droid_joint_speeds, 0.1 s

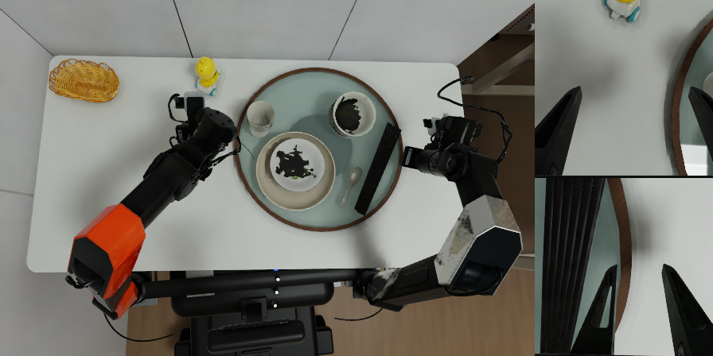R joints -13 108 -75 40 2 -3, 338 -417 61, 31 -4 -95, -20 -98 -2, 31. L joints -39 116 -97 34 26 -31, 402 115 143, 70 5 -71, 6 -100 -1, 81. Camera 150 7 853, 17 -5 -98, -1 -100 5

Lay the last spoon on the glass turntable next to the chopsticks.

[-0.37, 0.21, -0.21, -0.17, 0.22, -0.52, 0.64, 0.00, 0.00, 0.00, 0.00, 0.00, 0.00, 0.08]
